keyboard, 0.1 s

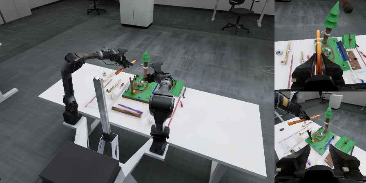R 94 648 964, -27 53 81, 95 -1 32, 58. L -82 693 1186, 38 71 59, 87 -5 -50, 15. Camera 926, 0 62 78, 100 1 0

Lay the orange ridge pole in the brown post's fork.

L> d15 f10 w2 i1 q2 x15
